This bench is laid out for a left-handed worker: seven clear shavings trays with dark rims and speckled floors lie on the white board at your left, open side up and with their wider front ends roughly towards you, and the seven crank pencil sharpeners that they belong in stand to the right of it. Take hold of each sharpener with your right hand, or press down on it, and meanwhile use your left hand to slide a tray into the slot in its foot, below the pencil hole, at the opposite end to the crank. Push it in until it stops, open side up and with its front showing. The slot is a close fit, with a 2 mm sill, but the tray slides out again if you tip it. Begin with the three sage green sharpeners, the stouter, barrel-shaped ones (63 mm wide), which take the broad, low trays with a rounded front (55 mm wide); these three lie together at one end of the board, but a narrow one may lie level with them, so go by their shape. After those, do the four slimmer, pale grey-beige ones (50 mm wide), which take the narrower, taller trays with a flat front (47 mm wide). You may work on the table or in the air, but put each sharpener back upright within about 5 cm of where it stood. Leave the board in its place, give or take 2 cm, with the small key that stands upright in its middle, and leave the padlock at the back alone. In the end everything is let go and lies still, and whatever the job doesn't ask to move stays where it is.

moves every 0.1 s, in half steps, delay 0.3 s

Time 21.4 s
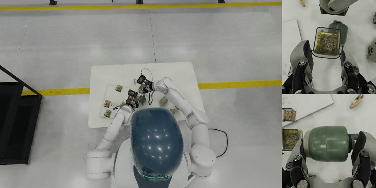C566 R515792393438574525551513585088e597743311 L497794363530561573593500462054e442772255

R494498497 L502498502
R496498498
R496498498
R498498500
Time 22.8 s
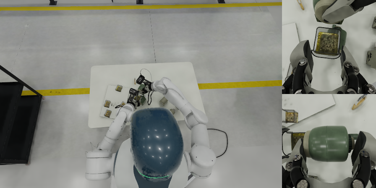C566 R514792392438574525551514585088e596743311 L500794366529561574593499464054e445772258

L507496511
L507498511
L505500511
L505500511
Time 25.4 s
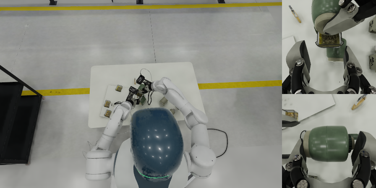C566 R514791392438574525551514585088e596743311 L499795372541553574588499452066e442771260

L523500541
L520500531
L512500518
L505498509
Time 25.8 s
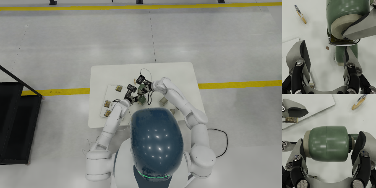C566 R514791392438574525551514585088e596743311 L498798379540553574588499453066e442771264

R495498495 L497496496
R493498495 L490494487
R518498502 L481494471
R545502514502496498490 L475496461
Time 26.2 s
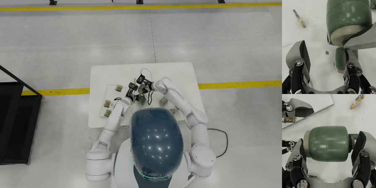C566 R514792393438574526552514585088e596743311 L499798381541553574588499453067e444770267

R569502527506496497490 L468502482500498500505
R575498532507498495490 L463504507502496500505
R579498532507498495490 L457504523502492498500
R577498532506496497490 L455504525502492498500
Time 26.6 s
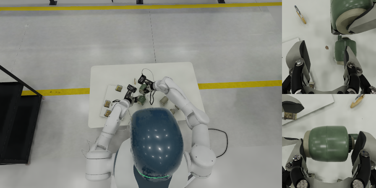C566 R518791393437574524548513587088e598742311 L496797376541553574588499452067e441771262

R579502532504496497490 L454504527502492500500
R579502532505498495490 L454504527502492500500
R571518529507498495490 L456504527502494498500
R563534524506498497490 L455506525502494498500
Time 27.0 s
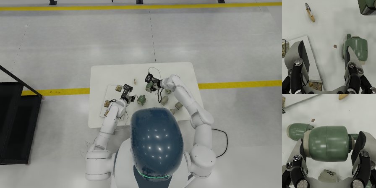C566 R531791398437574524544509589088e604740311 L489798380538552577590499456071e439770262

R545558514 L455508525502492500500
R527570507 L457510525502494500500
R510578501 L457510525502494500500
R506578499 L454512527500494500500
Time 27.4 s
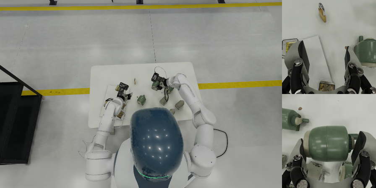C566 R543795404438574526542504591088e605738311 L481799384535550579592499460071e438769264

R504574497 L457512525500494498500
R504570499 L457512525502494498500
R504546499 L457516523502494500500
R506524499 L457518523502494500500
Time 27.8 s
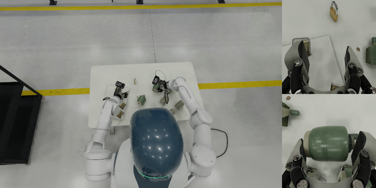C566 R545809404438574526542503591088e601741311 L474802389532550580593499463071e437768266

R506508501500500498521 L459518523
R504504500500500498521 L459520523500494500500
R504500502500500500519 L459518523
R504500502 L461518523502496500500
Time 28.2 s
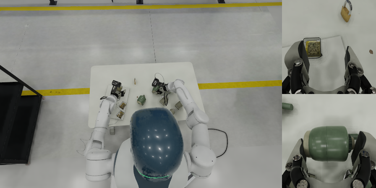C566 R545817404438574526542504591088e597742311 L466806393530549582594498467071e436767268

R506480503 L474510515
R506458501e536482501 L485504504
R500438498e549480494 L496496501
R499436490501502494500 L496496501
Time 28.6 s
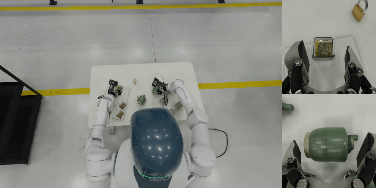C566 R545816404438574525542504591108e597741312 L460810397528548583595499469071e436766272

R495452493 L496496501
R480472483502504498500 L496496501
R469488472500508498500
R453494458500506500500
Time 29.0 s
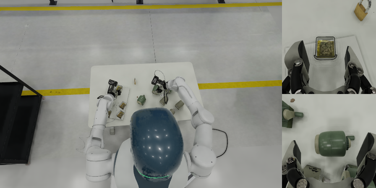C566 R543804403438574525543505590108e604739310 L459810398527548583595499469071e435766272

R455502458500506500500
R453506458500506498500
R453506458498506498500
R451504458498506498500
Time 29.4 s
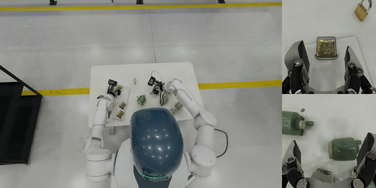C566 R535801397440574529547504588108e608741308 L459810398527548583595499469071e435766272

R451504458500506500500
R471504472
R477508475498504498500
R476506479498506498500
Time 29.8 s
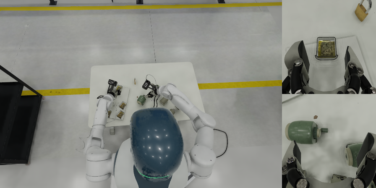C566 R525801389441574532552504585108e607744306 L459810398527548583595499469071e435766272

R467504474
R484506484500502498500
R490506487
R490506487500504498500
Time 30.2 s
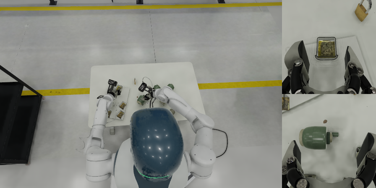C566 R519801384442574533554504584108e606747305 L459810398527548583595499469071e435766272

R488504486
R489506489
R491506491
R493506491498502498500
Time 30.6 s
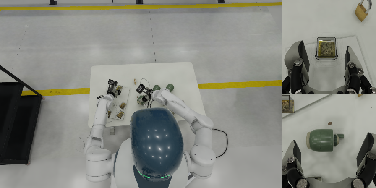C566 R516801382443574535555504583108e605748304 L459810398527548583595499469071e435766272

R493504491
R495504493
R499506496
R502506498
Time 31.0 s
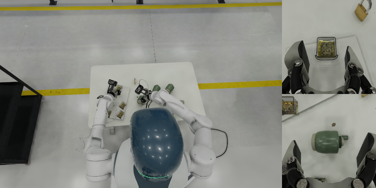C566 R513801380443574535556504583108e604748304 L459810398527548583595499469071e435766272

R504506499
R506504501
R504504500
R504502500
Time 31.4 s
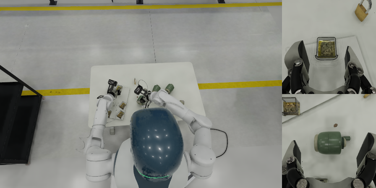C566 R512801379443574535556504583108e604749304 L459810398527548583595499469071e435766272

hold
hold
hold
hold
R500522500 L500516500
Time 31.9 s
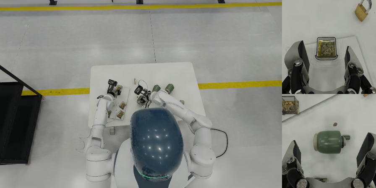C566 R513801379443575535556504583108e604749304 L459810398527548583595499469071e435766272

R500544502 L498530498
R498562498 L500546496
R498566498 L504548497
R498556498 L504540497
R498544498 L504532499
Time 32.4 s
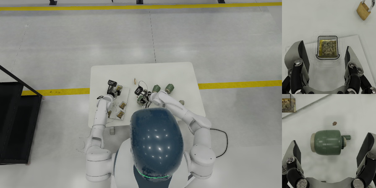C566 R513806380444575535556503583108e603750303 L458813398527547584595499470071e436766272

R496522498500502500460 L504518499498500500464
R498508498500502500460 L504508499498500500464
R496500500500500502460 L504502499500500500476
R496498500500498502460 L504504499500500500483
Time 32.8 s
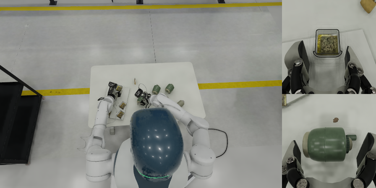C566 R513816379444575535557504582102e601752302 L458819398527548584595499470066e437766273

R498498500500500500460 L504504499498500500483
R498498500500500500460 L502504498498500500483
R498492500 L500478498
R498484500 L500452498
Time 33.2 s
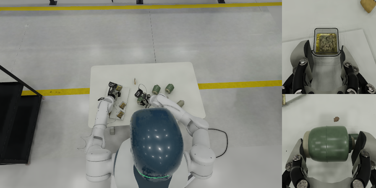C566 R513817379444575535557504582088e600753302 L458819398527548584595499470053e437766273

R498474502 L505428495
R499468506 L510424487502502500490
R501472506 L512442485
R501464504 L519460474500504500490
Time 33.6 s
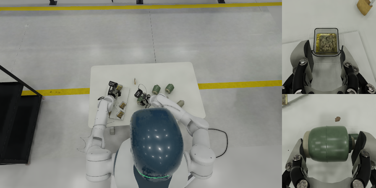C566 R513816378444575535556504582088e601752302 L459814397527549583595498470053e436766272

R501454504 L533472460500506500490
R499444506 L542478451500506500490
R501444506 L545484447498506502490
R501444506e506494503 L547488445498508502490
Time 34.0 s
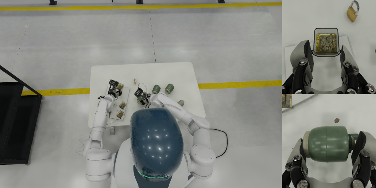C566 R513810378444575535557504582088e602751303 L463803393529549582594498467053e435767267

R501444508e501494504 L547486447498508502490
R498448514500500504490 L545488447498508502490
R498454518 L549486448500508500490
R503464527498498504490 L547488447498508500490
